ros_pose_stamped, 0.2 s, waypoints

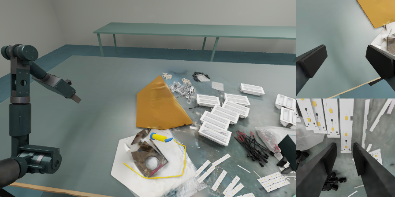R 436 -634 12, 0 0 -100, -99 15 0, 29. L 640 373 272, 38 -20 -90, -48 -88 0, 72. Base. Camera 102 1 682, 79 1 -61, 1 -100 0
right_pose: {position: {x: 0.4362, y: -0.6337, z: 0.0120}, orientation: {x: 0.653, y: -0.757, z: -0.003, w: 0.000}}
right_gripper: {position: 0.0287}
left_pose: {position: {x: 0.6404, y: 0.3726, z: 0.2719}, orientation: {x: 0.946, y: -0.240, z: 0.213, w: 0.054}}
left_gripper: {position: 0.0720}
base: {forward: 0.0000, left: 0.0000, turn_left: 0.000}

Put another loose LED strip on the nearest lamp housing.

right_pose: {position: {x: 0.4367, y: -0.6333, z: 0.0120}, orientation: {x: 0.653, y: -0.757, z: -0.003, w: -0.001}}
right_gripper: {position: 0.0197}
left_gripper: {position: 0.0712}
